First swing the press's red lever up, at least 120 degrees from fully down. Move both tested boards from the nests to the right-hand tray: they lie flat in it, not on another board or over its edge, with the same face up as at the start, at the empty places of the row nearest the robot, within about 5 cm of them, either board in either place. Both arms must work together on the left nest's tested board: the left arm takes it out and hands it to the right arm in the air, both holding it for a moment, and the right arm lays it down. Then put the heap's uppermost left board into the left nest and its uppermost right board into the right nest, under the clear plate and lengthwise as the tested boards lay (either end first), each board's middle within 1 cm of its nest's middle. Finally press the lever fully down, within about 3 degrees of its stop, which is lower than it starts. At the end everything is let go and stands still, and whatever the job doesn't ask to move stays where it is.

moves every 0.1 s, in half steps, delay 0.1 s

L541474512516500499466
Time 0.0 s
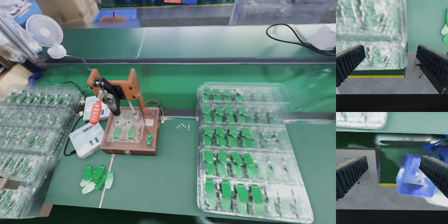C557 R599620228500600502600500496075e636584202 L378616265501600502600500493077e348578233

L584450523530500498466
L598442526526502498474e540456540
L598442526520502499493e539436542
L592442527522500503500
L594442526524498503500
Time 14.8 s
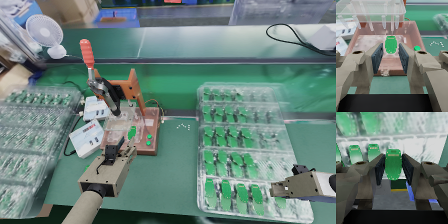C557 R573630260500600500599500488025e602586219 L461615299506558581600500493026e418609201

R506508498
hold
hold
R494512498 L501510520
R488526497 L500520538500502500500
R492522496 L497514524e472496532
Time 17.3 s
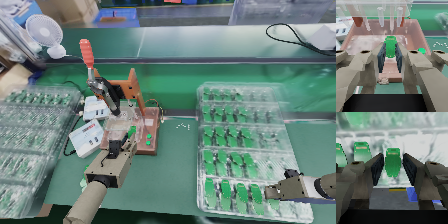C557 R572634259501600499599499488031e602590217 L461618304506557582600500493016e410608209

R466438508512496505508 L501476480
R433432516524492507508 L500486460
R419446521531502518506 L507488445506508504490e487518483
R415460523534514530500 L512486437510514505490e481526477
R415468523534518534500 L529486444529522510490
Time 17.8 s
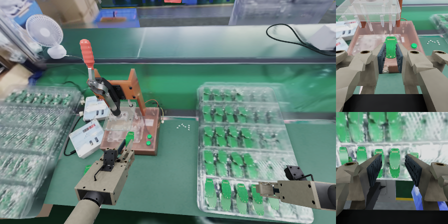C557 R556619263487597522598516487038e597590217 L462613293509554584599502488016e409611204

R415470523534518534500 L547484453547528515490
R419472521534520534500 L550496465542522526490
R417472521534520534500 L553500479536514532490
R419472521532518534500 L555494485534512532490
R417472521532518534500 L557494485532512532490
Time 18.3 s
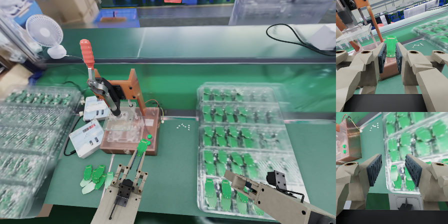C557 R533609271465574557583553482038e592602207 L476609285518521596591534475015e408619188

R419474519532518532500 L557492487530512532490e511498489
R417472519534518534500 L557492487530512532490
R419474517532518534500 L557492487532512532490
R419476517530518532500 L557490489532512532490
R452488509517510519500 L551490489528510530490e514492507
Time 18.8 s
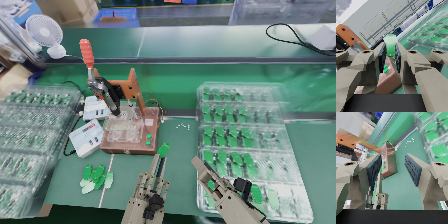C557 R511600278460538583558581491038e585614192 L492607281527498596572567481014e409618189

R492506496 L545490489526508525490e518492503
L540494492521508521490
L532494494517508515490
L522496495513506511490
L512496497508504508490e503502486
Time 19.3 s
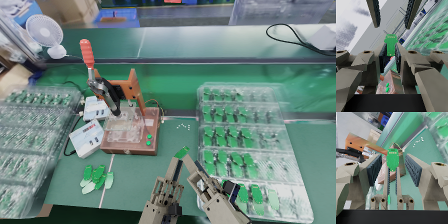C557 R509601277460537584556582491038e582616188 L502605279535486593558581490013e412617191

L506498500504502504490e503504482
hold
hold
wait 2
R491512519504506504500
R484526537508514508500
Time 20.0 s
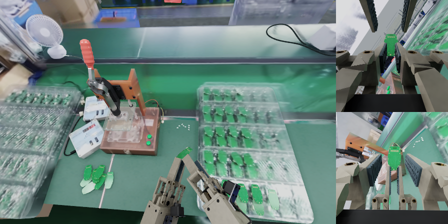C557 R508601279461534585555583492038e582616187 L502605279536485592557582491013e412617189

R486524533504508504500
R487514525 Le507504476
R495504514500500500474 Le507504476
R498502502500500500474
R500500500500500500483
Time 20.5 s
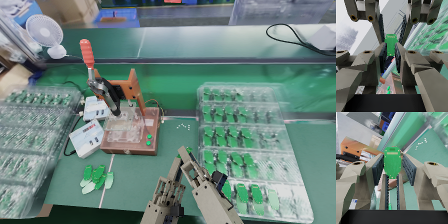C557 R506605285463532587553584491025e580616187 L502605279536485592556582491013e413617187

R500500500500500500487
R500500500500500500487
R500500500500500500487
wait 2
L500498500500500500522
L500500500500500500522
L500500500502500500518
hold
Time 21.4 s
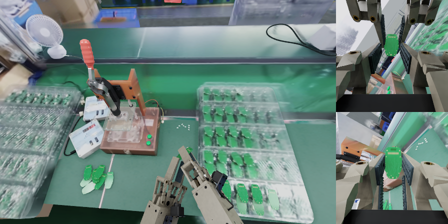C557 R506605285463532587553585491025e580616186 L502605279536484592557582492033e412618186

hold
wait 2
R505496488 L491504479
R511492475 L483508455
R546506471483492487490 L450516473485490489500
R580522471468484474490 L420520499470478476500e505510420
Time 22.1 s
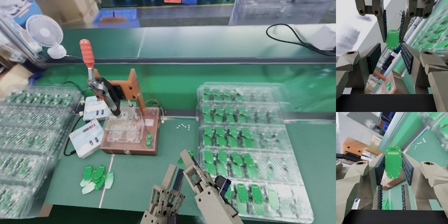C557 R511606280463540584557581487025e583615188 L497606274532487594560579490033e411619180

R591516473466482472490 L414520505466474472500e515502419
R593516472466482470490 L412522507466476472500
R593516472468482472490 L414520505468478472500
R593516472466482472490 L414518505470480472500
R593516472466482472490 L414518505472480472500
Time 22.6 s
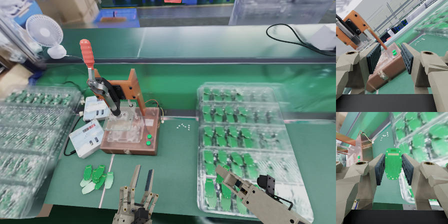C557 R536613271466575557580555476025e594605204 L473611276511511599582556485033e413620164

R593516474466482472490 L412518505472480472500e499500482
R595518474466482472490 L414520505472480472500e494502496
R595518472466482472490 L416516505476480471500
R591520473466482472490 L416516505474480471500
R593520472464482470490 L414518505470480470500e509498519
